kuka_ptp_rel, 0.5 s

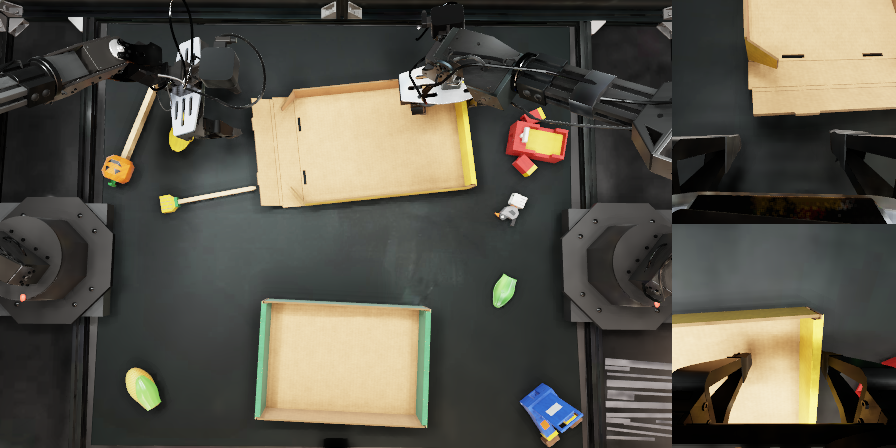R joints -39 22 13 -9 61 51, 265 -182 19, 2 -15 -99, 8 -98 16, 67. L joints 56 8 39 -56 39 99, 247 172 43, -6 -60 -80, -99 -3 10, 66. Camera 1 3 847, 7 0 -100, 1 -100 0

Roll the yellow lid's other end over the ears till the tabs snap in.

R: GRIP(66.8)
L: PTP_REL {A1 3.11, A2 3.16, A3 -0.82, A4 -3.26, A5 2.04, A6 5.68}
L: GRIP(67.1)
